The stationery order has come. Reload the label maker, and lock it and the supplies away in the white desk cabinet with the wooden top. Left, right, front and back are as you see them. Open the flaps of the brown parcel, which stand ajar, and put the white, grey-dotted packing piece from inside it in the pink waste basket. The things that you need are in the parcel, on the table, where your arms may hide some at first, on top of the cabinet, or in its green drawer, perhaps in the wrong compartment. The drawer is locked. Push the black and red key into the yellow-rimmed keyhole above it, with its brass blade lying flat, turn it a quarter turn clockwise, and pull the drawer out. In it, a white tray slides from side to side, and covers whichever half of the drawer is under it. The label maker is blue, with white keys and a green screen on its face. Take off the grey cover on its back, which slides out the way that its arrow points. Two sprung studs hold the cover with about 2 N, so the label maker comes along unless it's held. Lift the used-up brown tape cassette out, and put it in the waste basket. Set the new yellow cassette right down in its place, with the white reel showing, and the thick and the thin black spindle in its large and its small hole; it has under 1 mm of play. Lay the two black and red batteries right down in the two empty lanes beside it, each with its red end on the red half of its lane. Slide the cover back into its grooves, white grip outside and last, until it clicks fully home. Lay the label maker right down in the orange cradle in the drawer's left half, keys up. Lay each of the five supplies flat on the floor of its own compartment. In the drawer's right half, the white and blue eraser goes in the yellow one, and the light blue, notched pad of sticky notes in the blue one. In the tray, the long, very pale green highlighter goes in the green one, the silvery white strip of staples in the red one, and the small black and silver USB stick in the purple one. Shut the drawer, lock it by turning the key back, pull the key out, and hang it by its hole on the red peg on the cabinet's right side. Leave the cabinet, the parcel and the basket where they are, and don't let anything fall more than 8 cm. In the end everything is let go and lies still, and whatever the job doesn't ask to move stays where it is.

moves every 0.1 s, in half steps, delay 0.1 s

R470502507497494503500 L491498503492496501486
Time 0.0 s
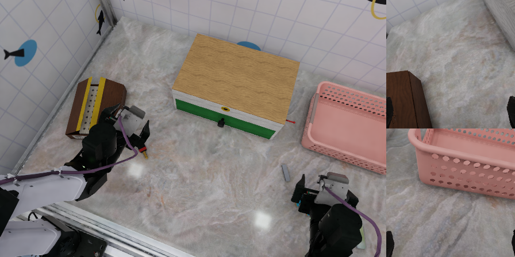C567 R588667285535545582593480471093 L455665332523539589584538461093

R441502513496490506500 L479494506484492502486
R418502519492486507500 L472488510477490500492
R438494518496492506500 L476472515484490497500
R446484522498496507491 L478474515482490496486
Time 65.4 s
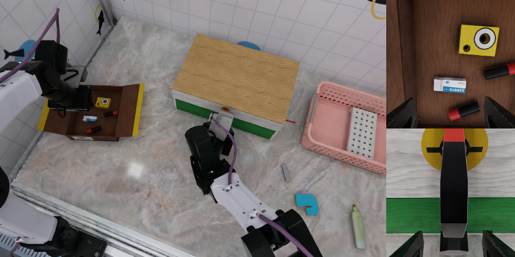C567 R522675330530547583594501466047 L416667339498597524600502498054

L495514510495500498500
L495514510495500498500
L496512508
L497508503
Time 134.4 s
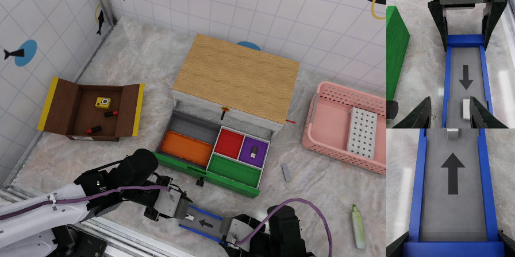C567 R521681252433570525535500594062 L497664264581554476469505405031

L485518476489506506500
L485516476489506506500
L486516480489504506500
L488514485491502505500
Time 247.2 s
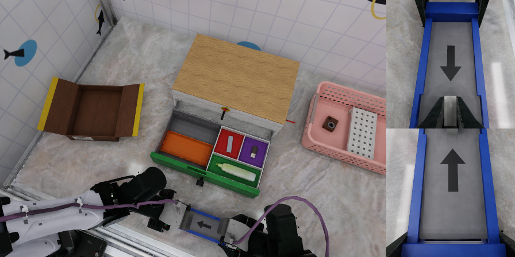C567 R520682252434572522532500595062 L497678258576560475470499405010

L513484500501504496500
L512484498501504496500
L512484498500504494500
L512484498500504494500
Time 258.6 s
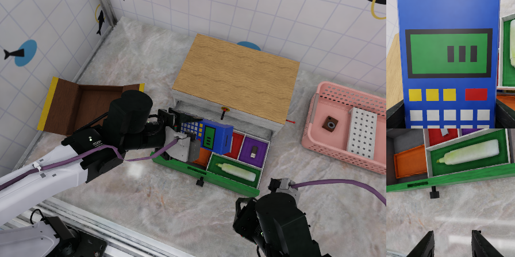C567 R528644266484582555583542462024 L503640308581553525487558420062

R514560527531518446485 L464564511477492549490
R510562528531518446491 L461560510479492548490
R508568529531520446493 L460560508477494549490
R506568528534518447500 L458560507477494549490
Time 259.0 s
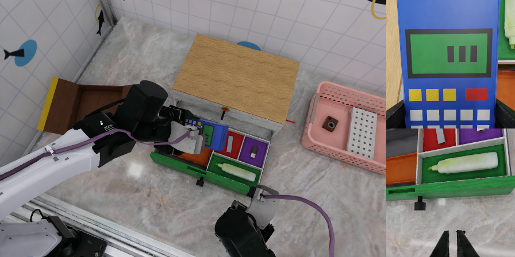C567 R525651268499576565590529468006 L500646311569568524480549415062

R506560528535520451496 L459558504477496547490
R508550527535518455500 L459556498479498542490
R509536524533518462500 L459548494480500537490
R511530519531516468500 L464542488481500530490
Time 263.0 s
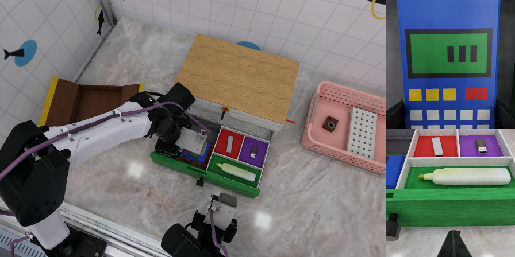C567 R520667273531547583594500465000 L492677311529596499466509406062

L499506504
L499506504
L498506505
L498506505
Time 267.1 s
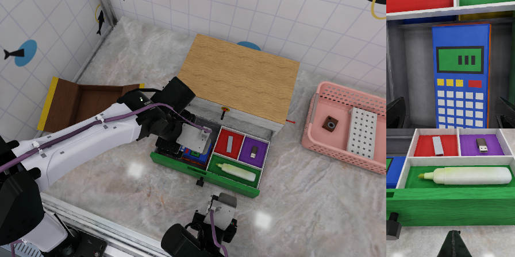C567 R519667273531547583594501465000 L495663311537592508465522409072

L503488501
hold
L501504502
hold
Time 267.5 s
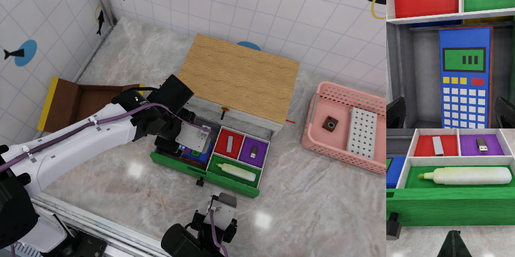C567 R519667273531547583594501465000 L496661311539592510466524409072

L503504501
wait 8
L499504498
L499504498
L497504499
L497504499
R505524515 L479496508502496499500
R511550530 L462486514503490497500
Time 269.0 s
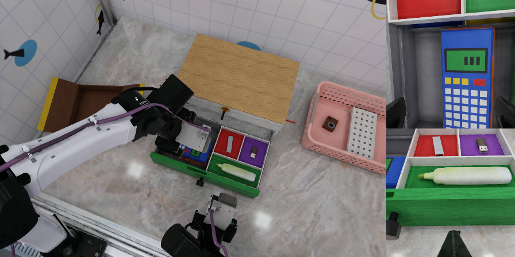C567 R519667273530547583594501465000 L496661312539591510466524409072

R512554540 L446476520505486496500
R513546546 L438458529508482493500
R505518549 L441448530512482491500
R502504552503494501500 L440452528510482492500
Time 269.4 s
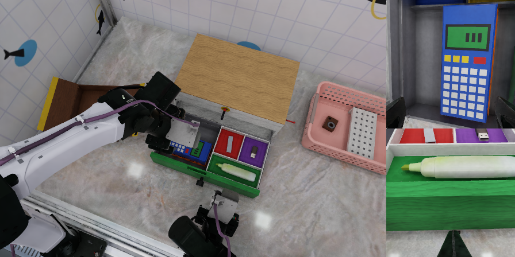C567 R522674277532548582593500463000 L488660314539591513473525407072

R508502563 L439460524510482492500
R513502576 L439462524509482495500
R516498592 L438462523509482495500
R515492605504496501500 L441460524511482494500
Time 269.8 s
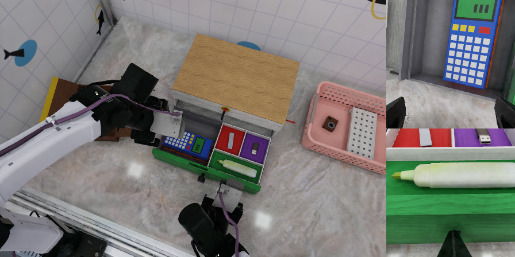C567 R527676286532549581593499463000 L478654319540589522484530406072

R512488608507494502500 L455470512507488495500
R512486608507494502500 L474480505504494499500
R512486608507492502500 L490488502
R512486608507492502500 L493490498
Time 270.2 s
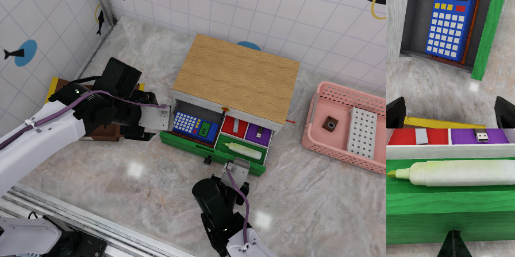C567 R531676298533549580593499462000 L473652321540588526490533406072

R513486610507492502500 L493490498
R512486608507490502500 L493490498
R503488584507490502500 L493490498
R502488576507490502500 L493492498
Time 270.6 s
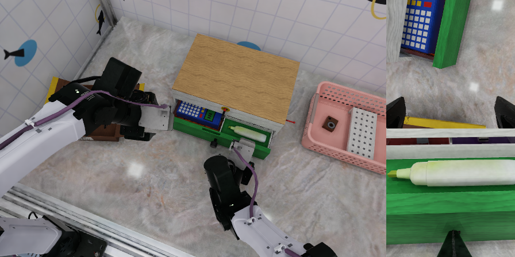C567 R536676312533549580593499462000 L473652321540588526490532406072

R500488570507492502500 L496492499
R503490571507494502500 L497492499
R506488568507494502500 L500496500
R504490558506494500500
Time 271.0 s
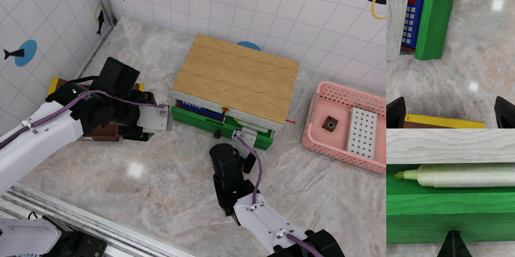C567 R537675319532549581593500463000 L473651320540588526490532406072

R503492550504494501500
R500494540504494501500 L501498502
R502496540504494501500 L501498502
R504496539 L501498502
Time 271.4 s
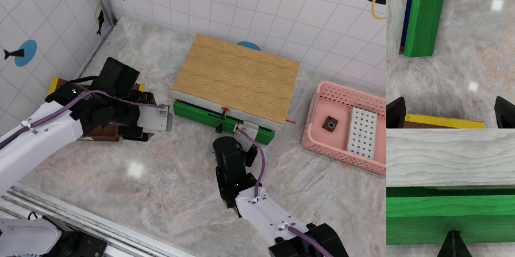C567 R538675322531549582593500464000 L473651320540588526490532406072

R505498543 L501498502
R505496543
R504496539
R502498533 L501498502
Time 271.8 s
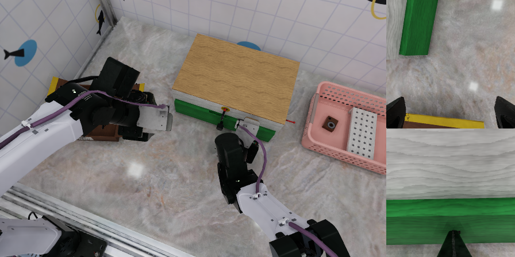C567 R539675325531548582593501464000 L473651320540588526490532406072

R500498528
R499498526
R499498526
R499498526
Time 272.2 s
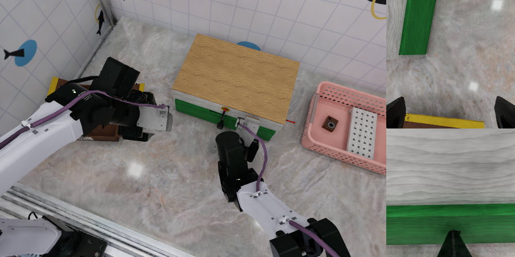C567 R539675326531548582594500465000 L473651320540588526490532406072

R499498522
R500496513
R500496511
R501494508
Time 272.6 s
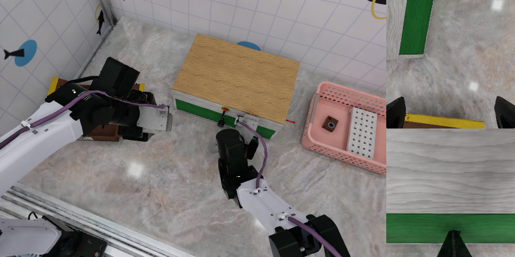C567 R539675327530548582594499466000 L473651320540588526490532406072

R501494508
R501494508
R491484482
R482476456
R476472441
R476462439510504516514
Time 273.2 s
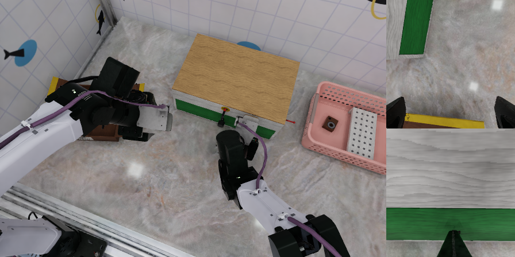C567 R538677325530550582594498467000 L473651320540588526490532406072

R475440454522508530507
R483436472530512542506
R487442481532512548500
R483450487532510552500
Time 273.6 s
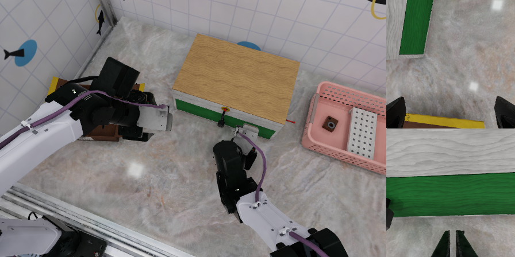C567 R536675320526548584594509466007 L473651320540588526490532406072

R481452488532508554500
R479448490534506558507
R480442492535506560507
R478440493535504560507
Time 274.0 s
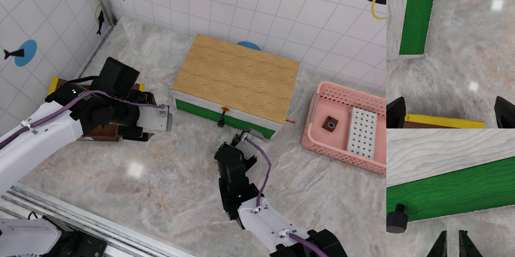C567 R534674319519544588588532465012 L473651320540588526490532406072

R481438494533504560500
R485438493533504560506
R485440493533502560500
R486440492531502561506
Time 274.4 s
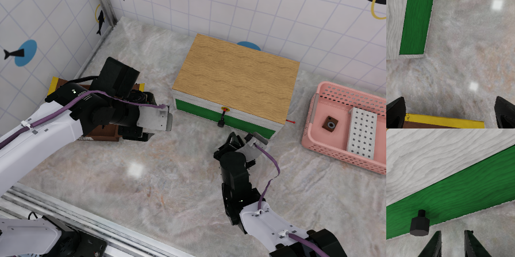C567 R531672319511538592577555468020 L473651320540588526490532406072

R485440493531500561500
R485444493529498562506
R484448491528496560500
R485454488526494561506
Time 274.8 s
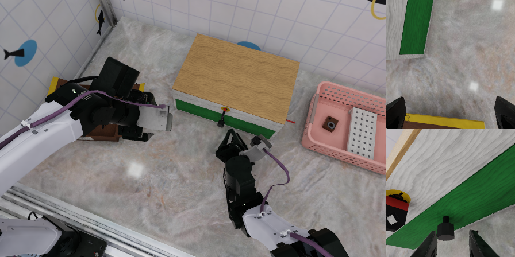C567 R530667320501527596557579477028 L473651320540588526490532406072

R483462487524494559500
R484470487522492560507
R482480485519490559505
R484488485515488558506
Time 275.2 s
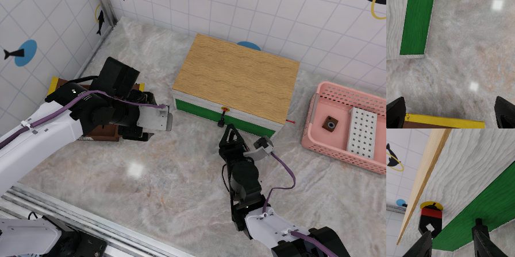C567 R528661321495516599538591487035 L473651321540588526490533406072

R483488483514486557500
R483482483514486557506
R483482483516484556505
R487488481511488543500
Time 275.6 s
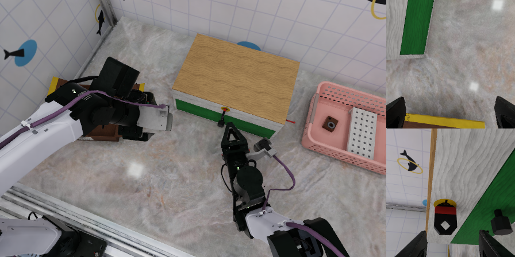C567 R526660321487506599515599496042 L473651321540588526490533406072

R491494482507490530500
R493494481502494518500
R496498482500496513500
R498504482499498509500
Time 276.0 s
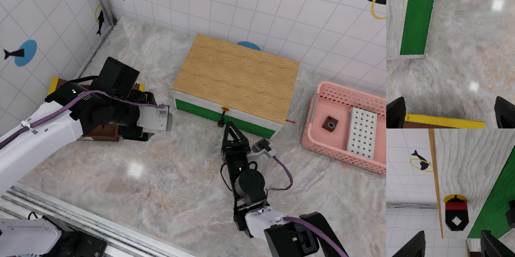C567 R525658321483500599503600500044 L473651321540588526490533406072

R498504482498498507500
R497504486
R495498491
R496494495
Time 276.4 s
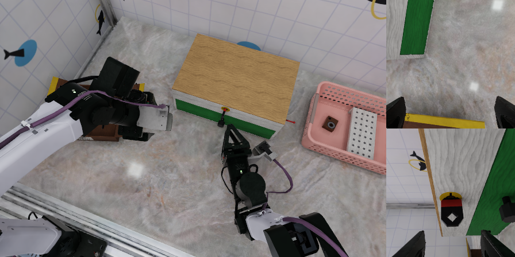C567 R526660319483501599500600499044 L473651321540588526490533406072

R497494497
R497494499
R498494501
R498494501
R498494501
R498494501
R498494501
R498494501
R498494501
R498494501
R498494501
R500494500
R500494500
R500494500
R500494500
R500494500
R495496517
R491498529504500499500
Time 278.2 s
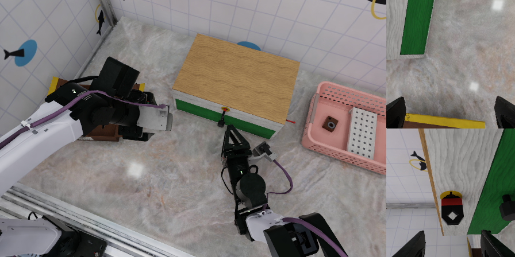C567 R525659319483501599499600499044 L473651321540588526490533406072

R488498538
R491508533
R493532528494500494500
R494548525489500493500
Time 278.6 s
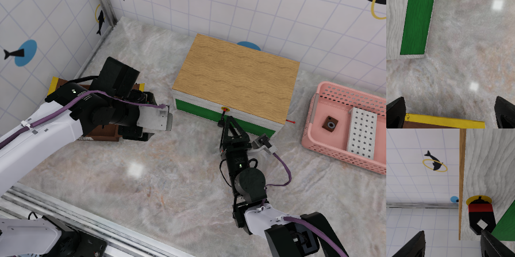C567 R524653323483493598497600506044 L473651321540588526490533406072

R493552528488500491500
R493558528488500491500
R495562527488500491500
R495562527488500491500
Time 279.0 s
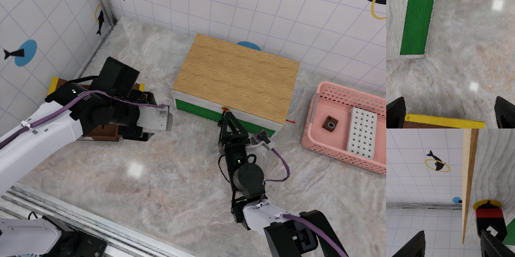C567 R523652325483492598497600507044 L473651321540588526490533406072

R496560525488500491500
R494560525488500490500
R492566520486498490500
R494570517483498489500
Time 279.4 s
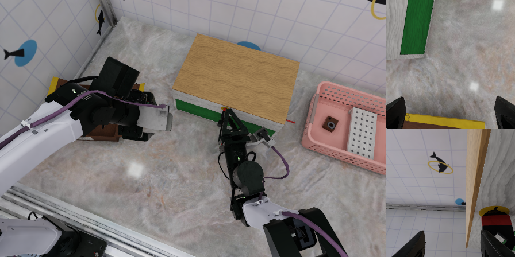C567 R523650327484490598496599510044 L473651321540588526490533406072

R496572512483498489500
R495574510481500490500
R498574507481500490500
R501574502479500490500
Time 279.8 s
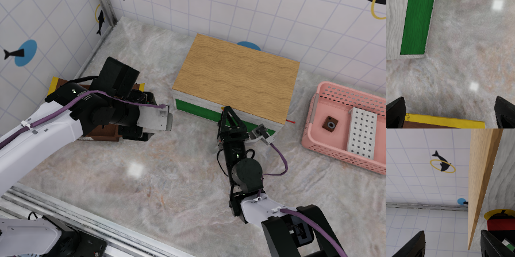C567 R522650329483487598496599512044 L473651321540588526490533406072

R501570502479500490500
R501570502478500491500
R501570502478500491500
R501534491488500496500
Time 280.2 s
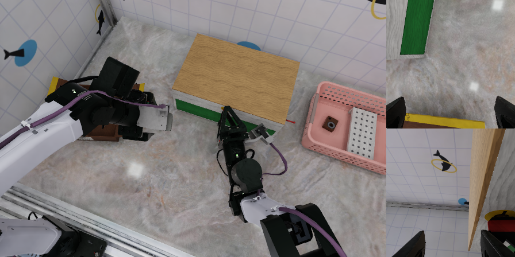C567 R522650329483487598497599513044 L473651321540588526490533406072

R500498483497498499500
R502500471495498498500
R505504460490498497500
R509510454485500495500
R511514455483500494500
R508508469488500496500
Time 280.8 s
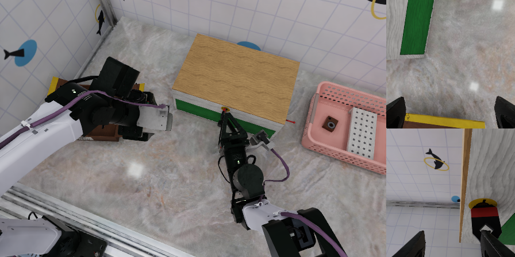C567 R523655324482495598499600505044 L473651321540588526490533406072

R505486483497500499500
R502472493504500501500
R502468495507500502500
R502470495507502502500
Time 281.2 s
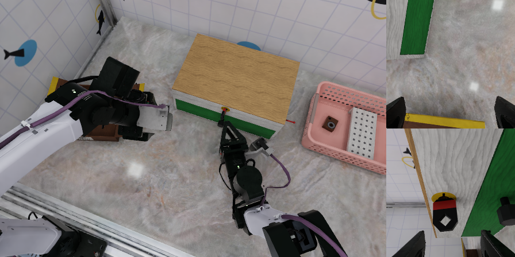C567 R524662322482505598503600496044 L473651321540588526490533406072

R503472497507502502500
R501476497507502502500
R502480499507502502500
R502480499507502502500
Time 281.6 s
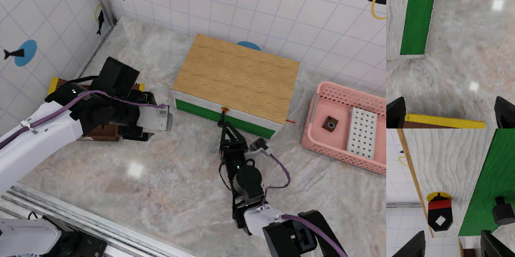C567 R524662322482506598503600495044 L473651321540588526490533406072

R502480499508502504500
R502480499508502504500
R502478499508502504500
R502478499508502504500
R502478499508502504500
R502480499508502504500
R502480499508502504500
R502480499508500504500
R502482499507500502500
R502488499
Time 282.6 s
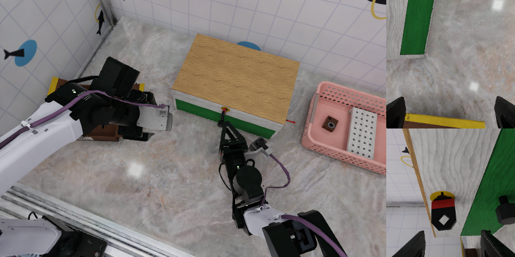C567 R523661322481504598503600496044 L473651321540588526490533406072

R502492499
R502496499
hold
hold
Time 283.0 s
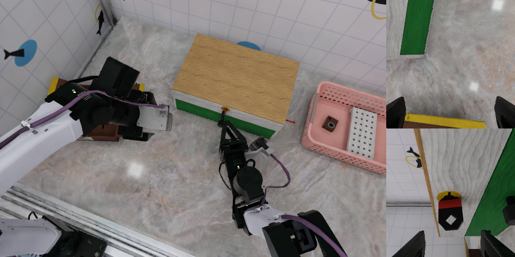C567 R523660322481502598502600498044 L473651321540588526490533406072

hold
R502502499496502489524
R501504502492502479524
R500508506490502472513
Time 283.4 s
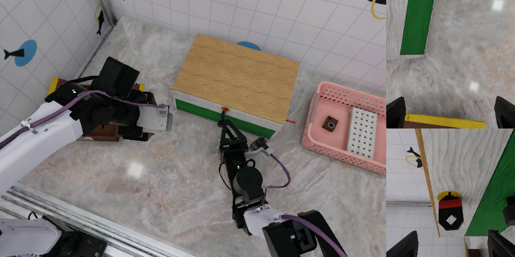C567 R523660322481503598505600498068 L473651321540588526490533406072

R502506510489502470500
R500494517492502477500
R499482526497502486500
R498472530502502493500
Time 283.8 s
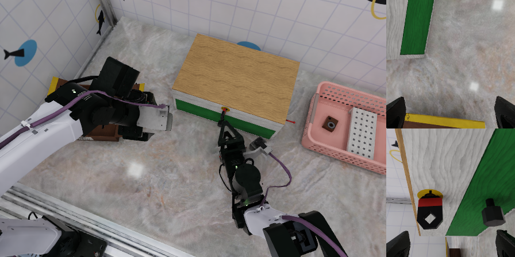C567 R523664323482511598516598492068 L473651321540588526490533406072

R499470532
R501478525
R500482523
R500486523
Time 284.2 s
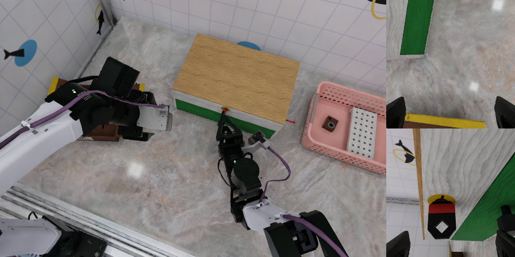C567 R522662325482509598516599494068 L473651321540588526490533406072

R501488521
R501488521
R502490518
R504492516
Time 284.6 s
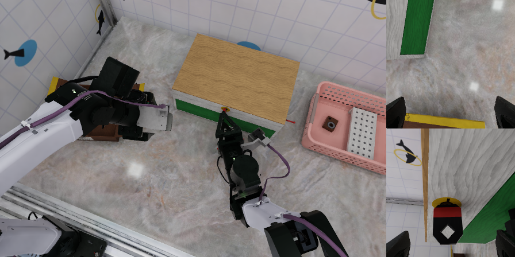C567 R522660327481508598516599495068 L473651321540588526490533406072

R503492514
R505492513
R505492513
R505490513
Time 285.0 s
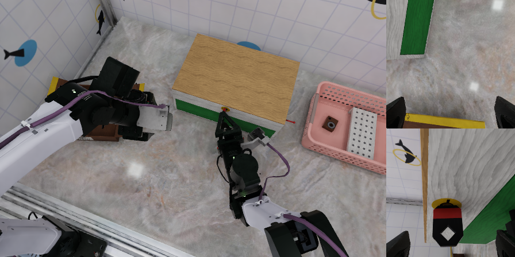C567 R522660327482509598516598494068 L473651321540588526490533406072

R504490511
R504494505
R503496501
R500492500
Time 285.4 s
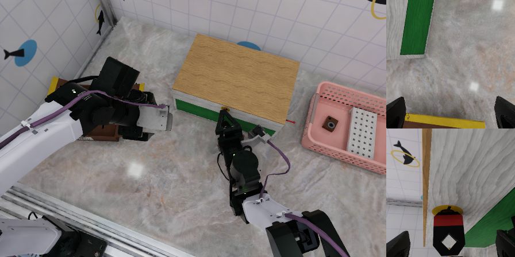C567 R522661329482511598518598493068 L473651321540588526490533406072

R500490500
R500490500
R500490500
R500490500
R500490500
R500490500
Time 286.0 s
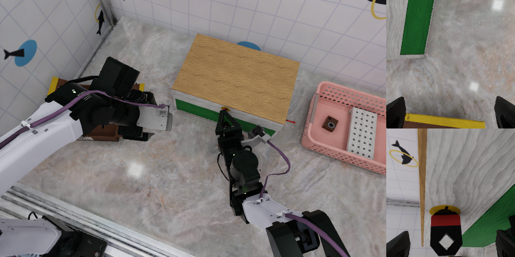C567 R522661329482511598518598492068 L473651321540588526490533406072

R500492500
hold
hold
hold
